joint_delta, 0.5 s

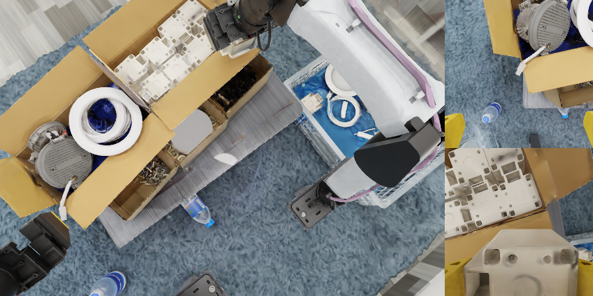R joints 2 100 105 -72 4 12, 398 -226 494, 40 -6 -91, -18 -98 -2, 74. L joints 12 77 99 -84 5 12, 276 275 560, 47 1 -88, -1 -100 -2, 94. Camera 148 -3 996, 15 -11 -98, -61 -79 0

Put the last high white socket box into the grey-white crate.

R383292247501608824459
